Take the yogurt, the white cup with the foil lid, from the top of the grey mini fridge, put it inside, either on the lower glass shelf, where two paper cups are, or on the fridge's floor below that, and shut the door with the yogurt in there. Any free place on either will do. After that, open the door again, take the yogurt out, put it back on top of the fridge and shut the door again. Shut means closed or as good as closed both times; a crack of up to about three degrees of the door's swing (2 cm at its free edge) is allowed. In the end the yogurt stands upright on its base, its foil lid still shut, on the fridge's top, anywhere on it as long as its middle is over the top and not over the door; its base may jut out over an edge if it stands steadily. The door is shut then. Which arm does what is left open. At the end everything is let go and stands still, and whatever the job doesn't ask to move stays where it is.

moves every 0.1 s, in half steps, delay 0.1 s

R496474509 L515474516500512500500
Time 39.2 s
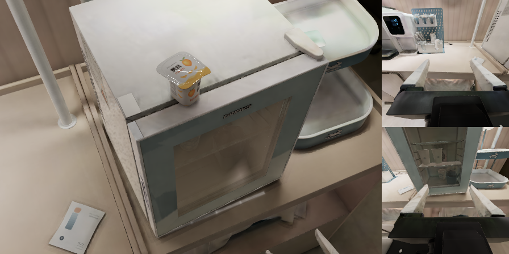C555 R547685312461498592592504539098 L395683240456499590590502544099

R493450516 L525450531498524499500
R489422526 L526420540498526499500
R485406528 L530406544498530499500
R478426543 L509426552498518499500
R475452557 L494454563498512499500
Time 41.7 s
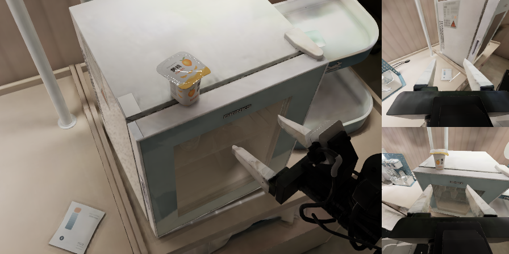C555 R522622332438518576577501563076 L417654297531512594595505469062

R458444496494480493500 L553516559493524501495
R469462495497486497500 L532516541493514501500
R471474516 L536516536496514500491
R465486528 L548518539496518500491
R455486541 L557526548493522501495
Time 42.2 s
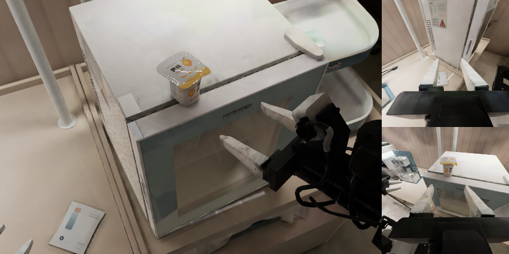C555 R514613334432521570572500569073 L428657307546516588588504453050

R467492529 L539520535493514501500
R484496510 L541520531496514500491
R496496500 L551524532496518500491
R497498497 L562534539493520501495
L540526527495512502500
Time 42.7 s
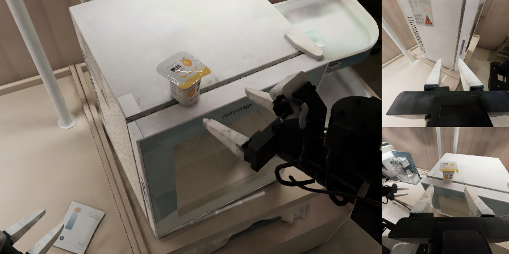C555 R510612338432521570572500570073 L440663316558519579580503440041

L542524523496512500492
L553528524496516500492
L562536528495518502495
L544530520495514502500
L537524515496512500492
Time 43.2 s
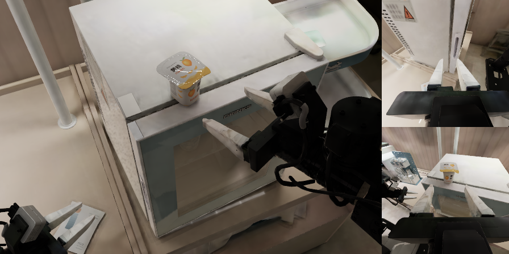C555 R510612338432521570572500570073 L452669321567523571572502431032

L534520513497510501493
L533522510497508501500
L526520510496506500500
L521516507497506501500
L517512506
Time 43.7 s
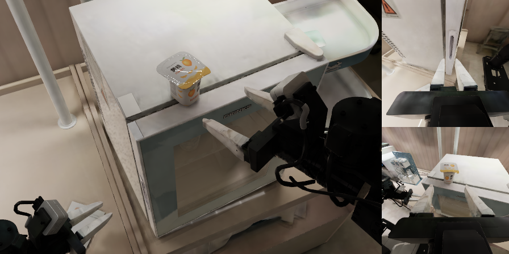C555 R510612337432521570571500570073 L459672323572524566567502426026

L515512505498504499500
L515512507
L515512507497504501500
L515512505
L509508504
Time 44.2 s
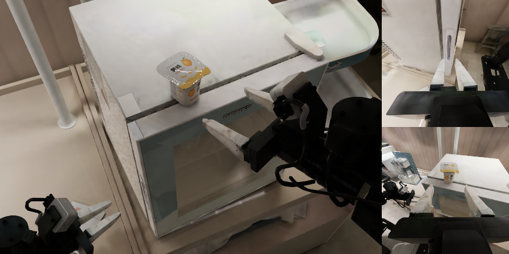C555 R510612337432521570571500570073 L462674324573524563565501424026

L505506502
L501504503
L501504503
L501504503
L501504503
L500504500
hold
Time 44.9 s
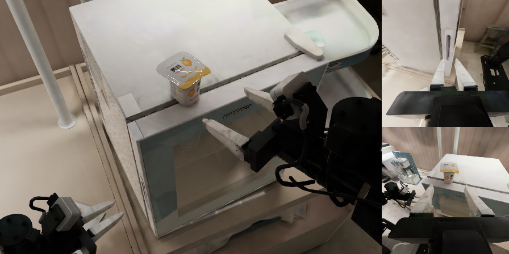C555 R510612337432521570571500570073 L463675324574525563565501424026

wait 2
R484508521504498502500 L519504511496506505500
R469516541506494505500 L539506520491510509500
R458526554505494504500 L552502526491512511500
R458532560501498503500 L550500525493512510500
R471524540 L531496518498508505500
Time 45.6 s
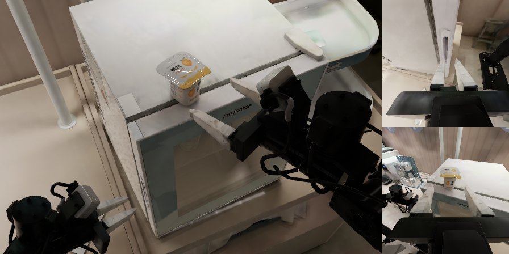C555 R503613345428514568569500573073 L471676328576534555559500419026

R475516531 L520498513
R474508528 L517498510499502502500
R473508530 L518498508
R482508520 L511498505
R484504515 L509498504
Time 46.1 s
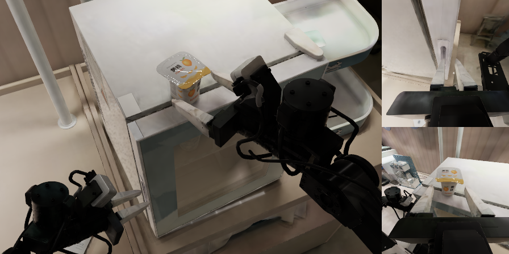C555 R498617352428516568569500573073 L475676331577536553557500418026

R485502513 L508498506
R484502515 L509498504
R486504516 L507500503
R487504514 L507500503
R487502514 L506498505
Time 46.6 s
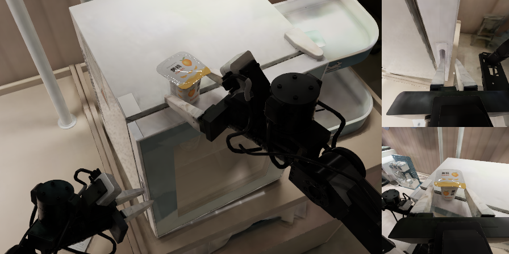C555 R495617354428515568569500573073 L477676332576536553557501418026

R487502514 L506498505
R491502511 L505498502
R495502506
hold
L499498502
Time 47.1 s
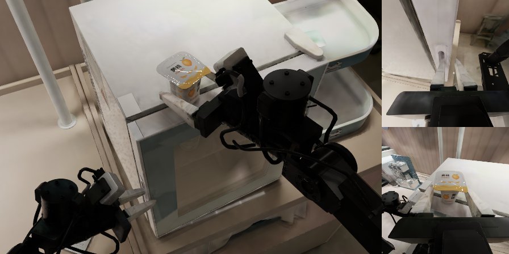C555 R493618356428515568569500573073 L478677332577536553557500418026

hold
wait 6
R500500500502500501460
R499500502502500501460
R500502500500500500474
R500504500498500499489
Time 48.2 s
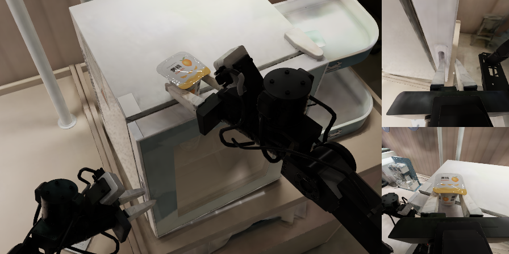C555 R493616356428513568569500572041 L478677332577536553557500418025

R500502500500500500491
R500502500500500500491
R500502500500500500492
hold
R506484492
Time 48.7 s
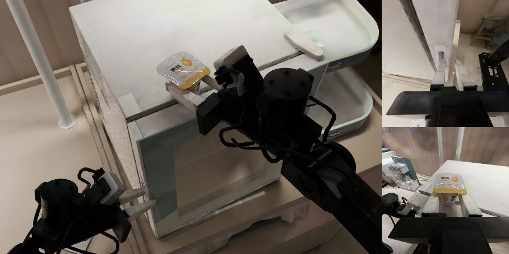C555 R493616356428513568569500572041 L478677332577536553557500418025

R514466484500498500490
R502470466500486500490 L508498486
R488470453504476502490 L515498472499500502500
R484480453504474502490 L529500450497500503500
R484480453505474502490 L543500429495500502500
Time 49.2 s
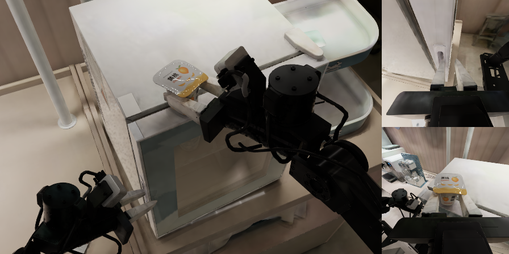C555 R491615348420517557558502582041 L479676329574537556560502420025

R490484465505480502490 L540502435
R491484467505482504490 L544502436497506501500
R487486461503478503490 L546504437497500503500
R488486464505480502490 L545506439
R488486464505480502490 L555504432495506502500
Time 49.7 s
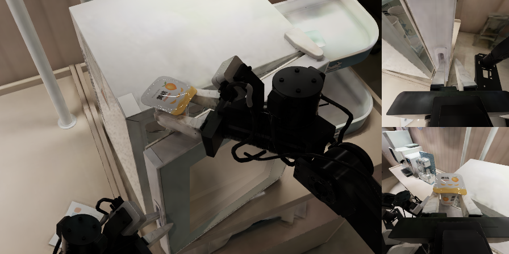C555 R487615339410517541542502591041 L489676316572538558562502422025

R486486459505476502490 L557504436495504502500
R486486463504480502490 L553504441
R484486462503480503490 L558504440497504503500
R480488456505474504490 L563504443
R484490467505480502490 L553506449
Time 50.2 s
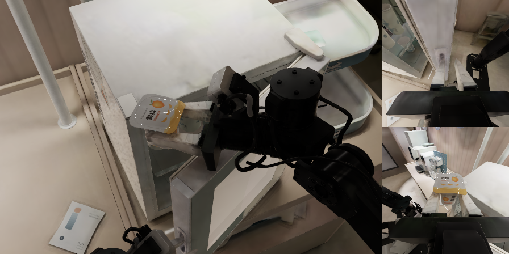C555 R483613329404516521522502598041 L500676305570540559564502423025

R482494466504478502490 L545506459497506501500
R477494453502470501490 L536506468495502502500
R475492447504468502490 L506500468
R475490447503468503490 L480494461
R476492450503470503490 L456478461500502500508
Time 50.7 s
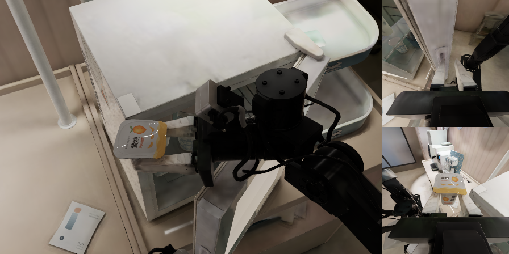C555 R478614317401515497497502600041 L505675297571540558563501422025

R477492453504472502490 L447464463502504496508
R484492467504480502490 L460470473
R486490472503482503490 L456466485502504496513
R485492469503482503490 L453462483502506495513
R483492464504480502490 L441456485502504495507
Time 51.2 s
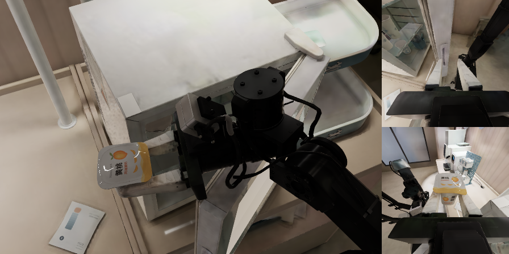C555 R473614308404515478478502598041 L495665291575535557560500420044

R488494477504486502490 L460468486
R492492483503488503490 L463468494501506498506
R493492481503488503490 L458464496499510497506
R490492478503486503490 L447448507500508496500
R494492484503490503490 L463458503502504496500
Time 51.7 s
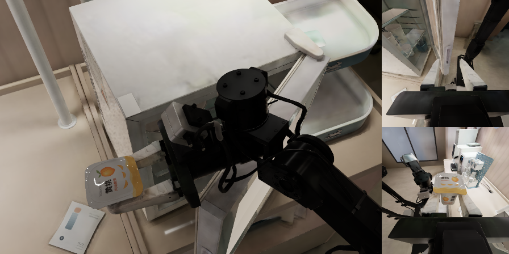C555 R471614303407515467467502594041 L485654290580530552555500416050

R496494494 L464462506502504496507
R501492498 L459458503501510498507
R501492498 L448446509502510496500
R501492498 L465458504502506496500
R500492500 L464460506502504496506
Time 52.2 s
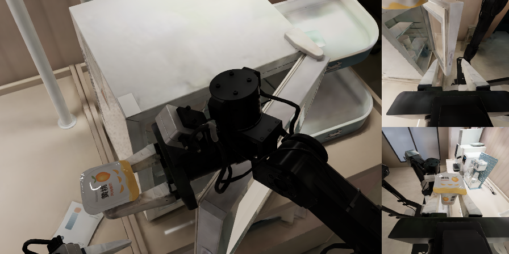C555 R470614302407515465465502594041 L476643292583526549551501414057

R500494500 L459456503500510496506
L449444510501508494500
L466464507
L466466507499506497506
L461458504499512497506
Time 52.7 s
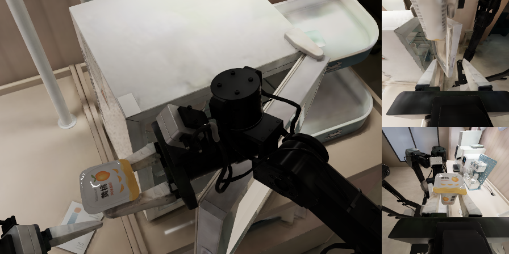C555 R470613302407515465465501594041 L468632293588522542543501410065

L449446512501508494500
L465464509500504496500
L484462515499506497505
L496452518500510496505
L495456520502508496500
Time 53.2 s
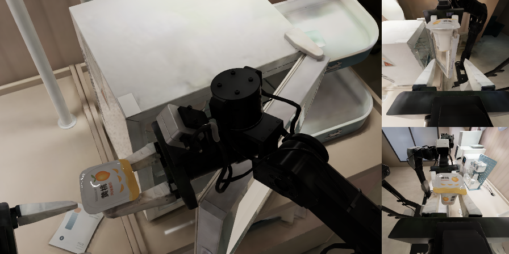C555 R470613302407514465465501594041 L462620296591517537537502407072

L515482516
L529498513
L536506507
L531506503
L526504501
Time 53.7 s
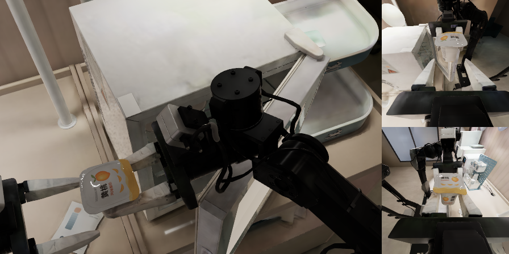C555 R470613302407514465465501594041 L466617301592517537537502407072

L522504499
L521504498
L518504499
L518504499
L518504499
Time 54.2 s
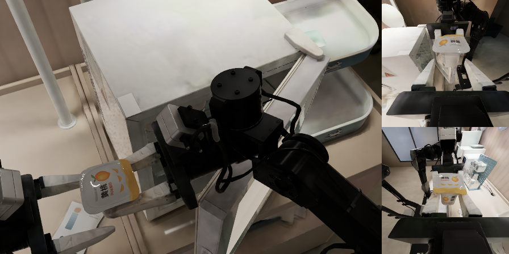C555 R470613302407514465465501594041 L470617302592516537537502407072

L512504497
L507504494
L502502495
L502504495
L503504493
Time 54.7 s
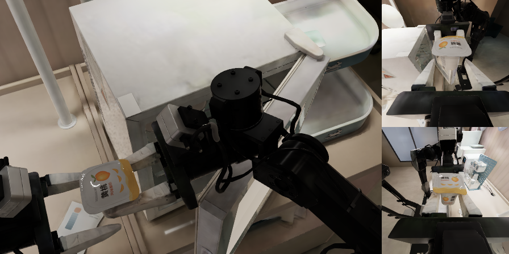C555 R470613302407514465465501594041 L472617303592516536536503407072

L503504493
L502502495
L502502496
hold
hold
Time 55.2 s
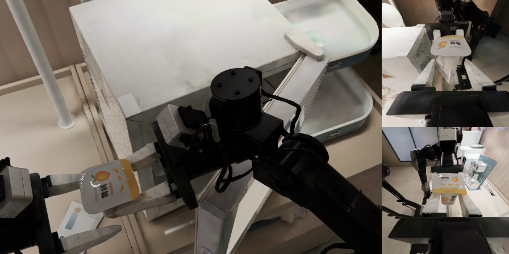C555 R470613302407514465465501594041 L472618302592517536536502407072

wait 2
L500502500498500499460
L502502501498500499460
L502502501500500500470
L502502501500500500489
L500502500500500500493
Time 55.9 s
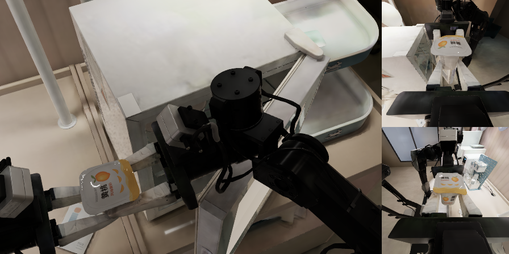C555 R470613302408514465464501593041 L472618302592517536536501407035

L502502501500500500494
R502500501500500500534 L502502501500500500494
R502500501500500500534 L500502500500500500504
R502500501500502500522
R503500499500500500505 L497496501
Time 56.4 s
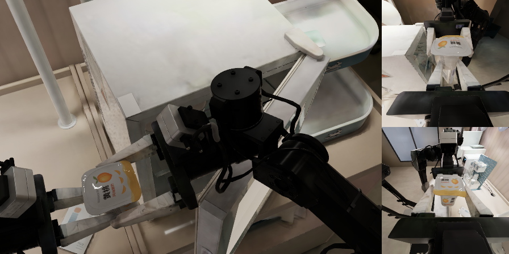C555 R470613302407514465465500594072 L472619302592517535536500407035

L471504491
L445512480
L442536487500490500500
L456554496500484500500
L470562498499486502500
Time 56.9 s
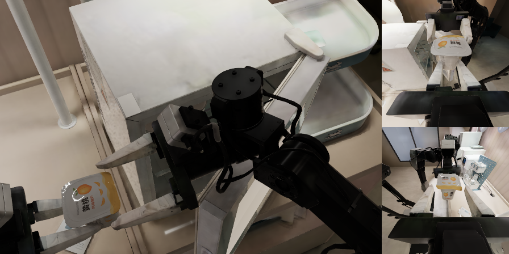C555 R470612302407514465465500594073 L465625300591517538538501408035

L490566508497482501500
L506564516499480502500
L520570513499482502500
L517548506497490501500
L516548507497490501500
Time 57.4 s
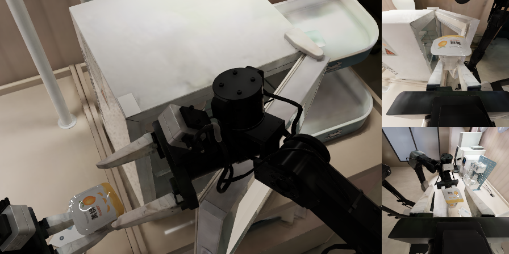C555 R470612302407514465464500593073 L465641303583519552553500415035

L517552516502484501500
L524570515499482502500
L518552508497490501500
L518552508497490501500
L517556516500484500500
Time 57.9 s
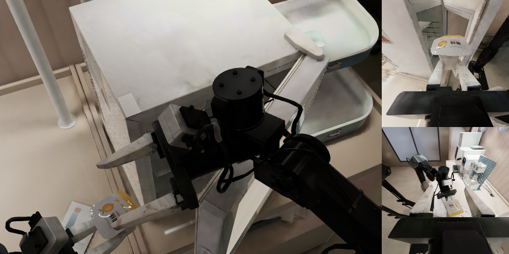C555 R470612302407514465464500593073 L468653308575519563564501424035

L523570517498482499500
L517556510497488501500
L519556511497490503500
L519552517502484501500
L524566520500484500500
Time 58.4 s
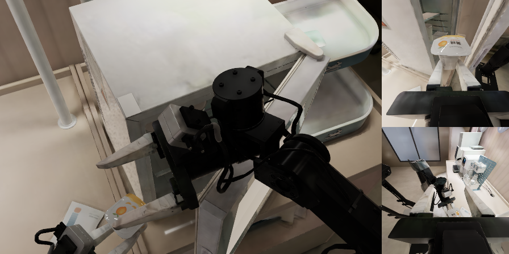C555 R470612302407514465464500593073 L472666312565519574575501434035

L519558511495490502500
L518554514497490501500
L521548522503484499500
L526564525500484500500
L520556513497492503500
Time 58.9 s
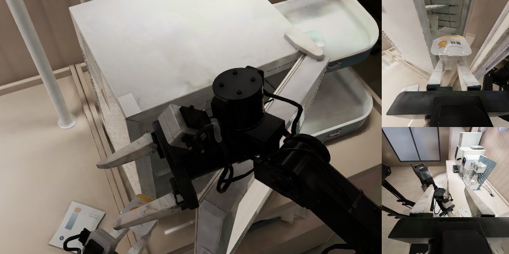C555 R470612302407514465464500593073 L477680318554520582583500445035

L520550520499492502500
L521544531503486499500
L527556536503486499500
L522546523500492500500
L523540528501492498500
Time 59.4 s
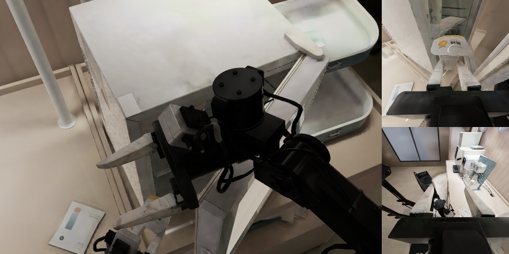C555 R470612302407514465464500593073 L481695324546523586588501453035

L525534537506488496500
L530546544505488498500
L523542528500492500500
L521534531501492498500
L525530542506488496500
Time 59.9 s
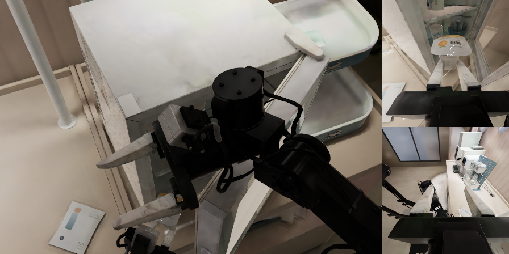C555 R470612302407514465464500593073 L486704332537520591592501462035

L531544549505488498500
L524540530501494498500
L519530537501494498500
L520520553503490497500
L520522553503490497500
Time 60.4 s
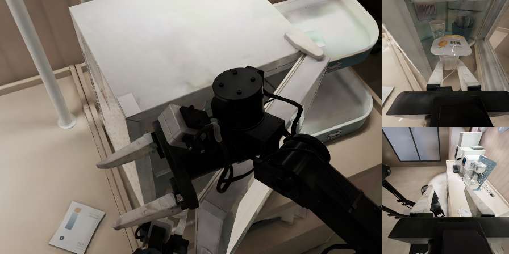C555 R470612302407514465464500593073 L491713343530518594595500470035

L518524557503490499500
L519522565502490501500
L515508555503492499500
L511504553503492497500
L509504557503492497500
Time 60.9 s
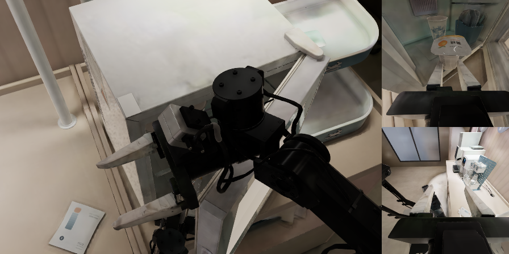C555 R470612302407514465464500593073 L497719355523518596597501476035

L506504555501492498500
L500502539501494498500
L499500530
L499506526503496499500
L496510523
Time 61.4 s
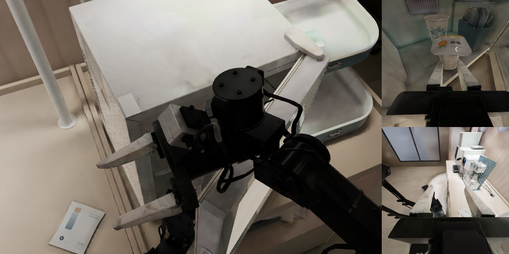C555 R470612302407514465464500593073 L499722364520518596598501479035

L495510520
L495504520503496499500
L494506517
L495506515
L495508515
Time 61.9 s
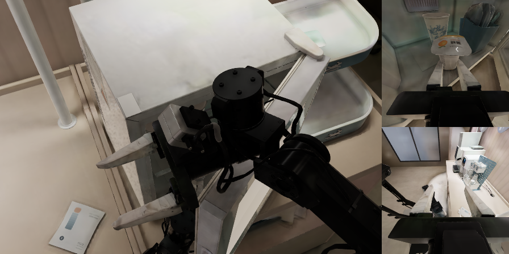C555 R470612302407514465464500593073 L500723367519516597598500481035

L493508515500496500500
L491508509
L491508505
L490508502
L492508503
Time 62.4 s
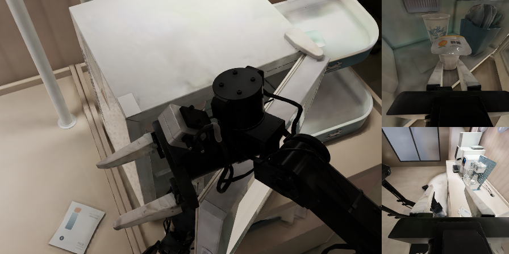C555 R470612302407514465464500593073 L500723368518515597598500481035

L491508505
L492508503
L492508503
L492504503
L492504503
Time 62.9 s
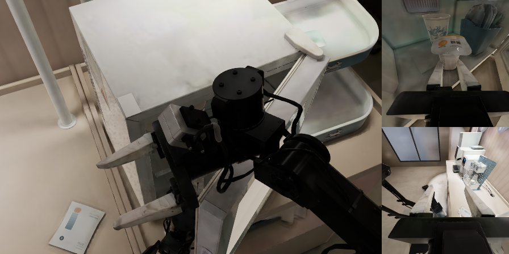C555 R470612302407514465464500593073 L500723368518515597598500482035

L495504502
L496504500
L497504501
L497504501
hold
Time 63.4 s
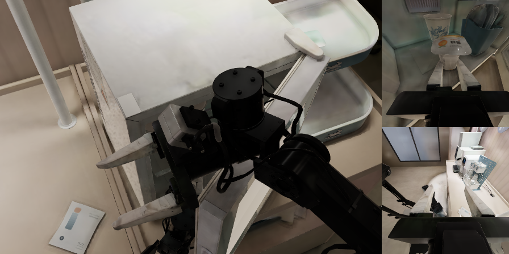C555 R470612302407514465464500593073 L500723369518515597598500482035

hold
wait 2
L501502498498500499531
L499502497498500499531
L503496497501502498519
L509488495
